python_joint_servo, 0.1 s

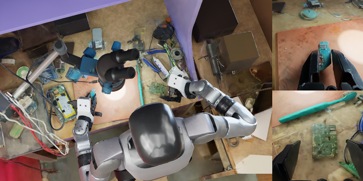R joints 2 -58 19 -23 30 23 30, 207 -116 41, 38 66 -65, 86 -50 -1, 65. L joints 15 24 3 -16 -16 13 -25, 257 156 31, 83 -41 -39, -43 -90 4, 17. Camera -104 81 1288, 26 -7 -96, -27 -96 0
right.servo_j([0.035, -1.005, 0.337, -0.404, 0.524, 0.405, 0.526])
right.gripper.move(0.065)
left.servo_j([0.254, 0.415, 0.049, -0.274, -0.274, 0.236, -0.433])
left.gripper.move(0.017)

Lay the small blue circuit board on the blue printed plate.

left.servo_j([0.265, 0.389, 0.061, -0.292, -0.271, 0.235, -0.382])
left.gripper.move(0.000)
